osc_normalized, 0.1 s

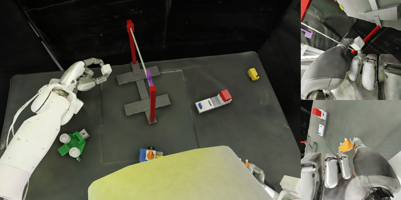R 197 -312 69, 80 -31 -51, -35 -94 1, 42, tips -53 -70 200, -50 -123 200, -27 -77 97, -7 -79 92, 11 -86 82. L 590 131 188, 23 -83 -52, 97 25 2, 27, tips -48 76 195, -49 113 195, -27 78 98, -5 80 93, 13 86 84. Camera 171 32 800, 41 -7 -91, -17 -99 0

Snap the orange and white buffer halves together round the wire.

[0.000, 0.000, 0.000, 0.000, 0.000, 0.000, 1.00, 0.000, 0.000, 0.000, 0.000, 0.000, 0.000, 0.000, 0.000, 0.000, 0.000, 0.000, 0.000, 0.000, 0.000, 0.000, 0.034, -0.154, 0.113, -0.087, 0.038, -0.042, 1.00, 0.000, 0.000, 0.000, 0.000, 0.000, 0.000, 0.000, 0.000, 0.000, 0.000, 0.000, 0.000, 0.000, 0.000, 0.000]
